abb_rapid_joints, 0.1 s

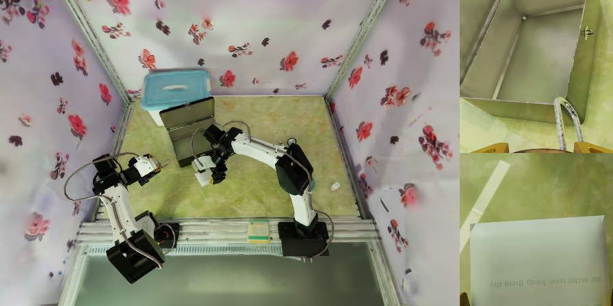R joints 50 116 94 -55 -32 -66, 212 88 111, -29 50 -82, 86 51 1, 67. L joints 33 48 37 -47 58 83, 232 285 185, 69 -56 -46, -72 -54 -43, 29. Camera -165 -3 950, 50 -1 -87, -1 -100 0
T_ROB_R: MoveAbsJ [50.1,115.7,94.3,-54.5,-32.1,-65.7], vmax, fine, tool0;
T_ROB_R: g_MoveTo 67.3;
T_ROB_L: MoveAbsJ [33.2,48.3,36.9,-47.3,57.9,83.4], vmax, fine, tool0;
T_ROB_L: g_MoveTo 29.3;

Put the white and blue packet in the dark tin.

T_ROB_R: MoveAbsJ [46.8,117.7,99.3,-49.8,-33.9,-58.0], vmax, fine, tool0;
T_ROB_R: g_MoveTo 63.9;
T_ROB_L: g_MoveTo 19.3;
